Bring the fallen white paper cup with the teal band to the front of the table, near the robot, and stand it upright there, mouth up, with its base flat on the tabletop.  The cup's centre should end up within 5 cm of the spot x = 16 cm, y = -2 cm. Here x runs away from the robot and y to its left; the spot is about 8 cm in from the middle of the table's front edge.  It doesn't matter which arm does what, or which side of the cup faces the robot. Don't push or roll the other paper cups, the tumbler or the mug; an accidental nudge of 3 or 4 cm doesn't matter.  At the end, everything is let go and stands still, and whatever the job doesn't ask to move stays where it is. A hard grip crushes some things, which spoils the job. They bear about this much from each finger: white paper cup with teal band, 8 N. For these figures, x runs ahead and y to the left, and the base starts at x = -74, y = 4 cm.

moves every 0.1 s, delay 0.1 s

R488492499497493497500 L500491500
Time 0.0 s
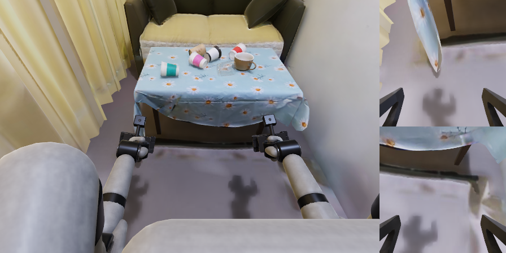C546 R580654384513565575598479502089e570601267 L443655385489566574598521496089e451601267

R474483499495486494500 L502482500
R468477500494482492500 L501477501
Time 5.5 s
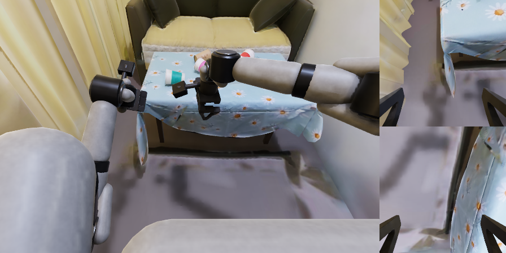C546 R509605378491598520488479597089e572540306 L443600385489566574598521496089e444594276

B518507500
B518508500
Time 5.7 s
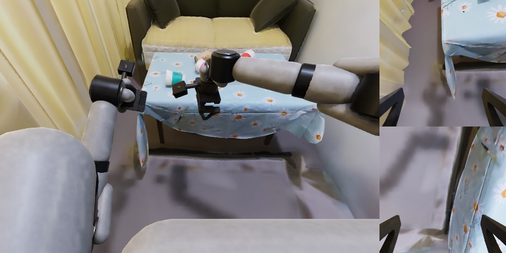C546 R509605378491598520488479597089e572540306 L443600385489566574598521496089e444594276

B518508500
B518508500
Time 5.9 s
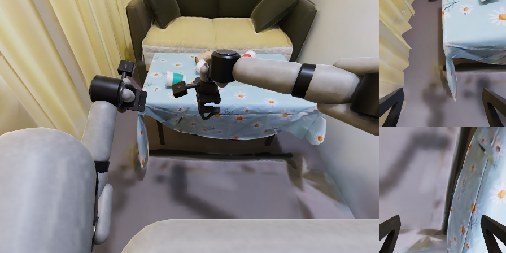C546 R509605378491598520488479597089e572540306 L443600385489566574598521496089e444594276

B518508500
B518508500
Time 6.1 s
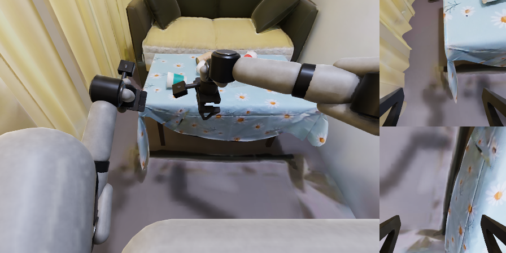C546 R509605378491598520488479597089e572540306 L443600385489566574598521496089e444594276

B518508500
B518507500
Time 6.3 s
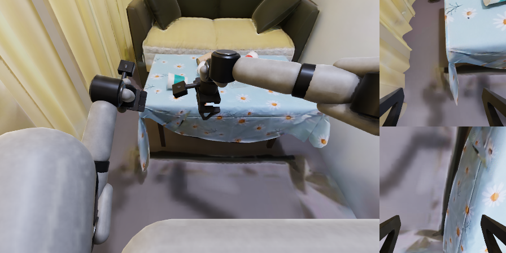C546 R509605378491598520488479597089e572540306 L443600385489566574598521496089e444594276

B518507500
B518507500
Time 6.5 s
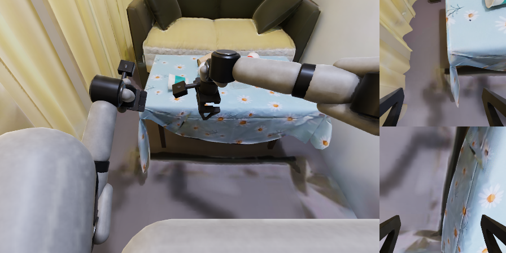C546 R509605378491598520488479597089e572540306 L443600385489566574598521496089e444594276

B518508500
B518508500
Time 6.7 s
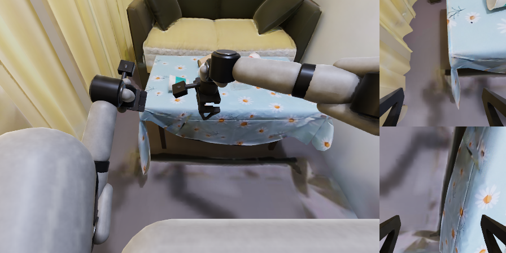C546 R509605378491598520488479597089e572540306 L443600385489566574598521496089e444594276

B518508500
B518508500
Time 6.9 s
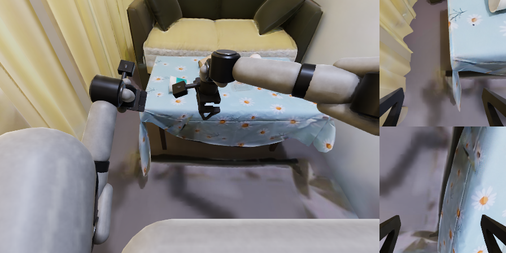C546 R509605378491598520488479597089e572540306 L443600385489566574598521496089e444594276

B518507500
B518507500
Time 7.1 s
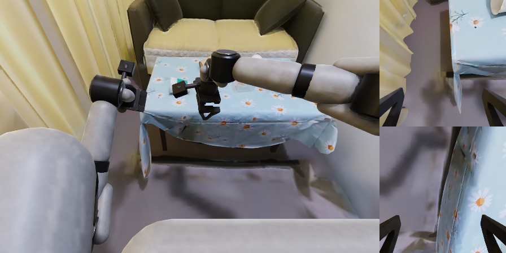C546 R509605378491598520488479597089e572540306 L443600385489566574598521496089e444594276

B518507500
B518508500
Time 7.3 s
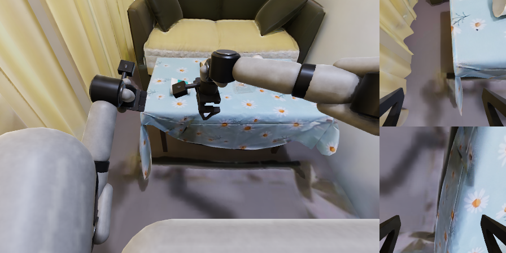C546 R509605378491598520488479597089e572540306 L443600385489566574598521496089e444594276

B518508500
B518508500
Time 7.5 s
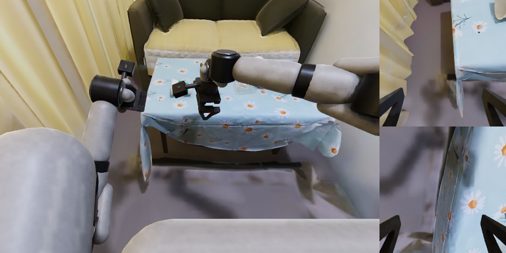C546 R509605378491598520488479597089e572540306 L443600385489566574598521496089e444594276

B518508500
B518507500
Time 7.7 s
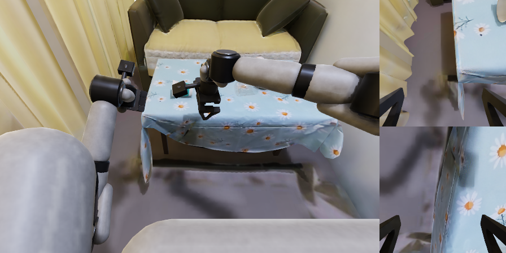C546 R509605378491598520488479597089e572540306 L443600385489566574598521496089e444594276

B518507500
B518507500
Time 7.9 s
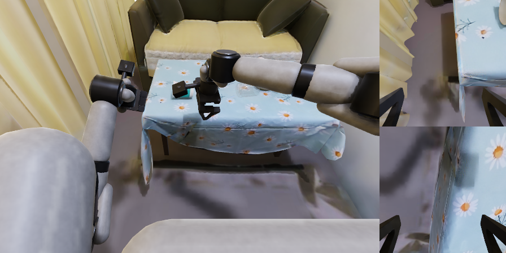C546 R509605378491598520488479597089e572540306 L443600385489566574598521496089e444594276

B518508500
B518508500
